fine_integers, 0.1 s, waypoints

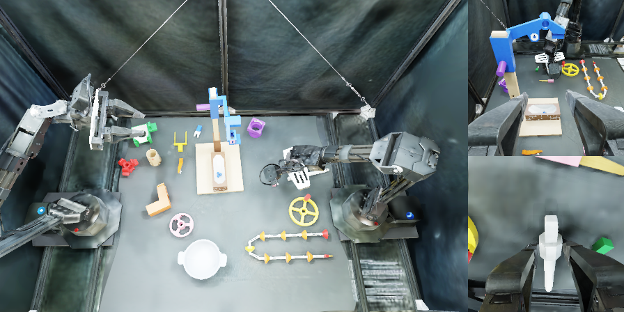R 145 -267 18, 6 -20 -98, 97 24 1, 24. L 148 216 394, 5 -96 -27, -100 -6 3, 42. Camera -251 -6 1043, 43 -2 -90, -2 -100 2
14454,-26743,1772,18282,23364,-1866,2369,14767,21621,39425,14635,-13529,10806,4214

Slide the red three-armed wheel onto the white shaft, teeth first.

14533,-26555,2165,18290,23378,-1791,1160,14824,21621,39467,14670,-13639,10662,4322
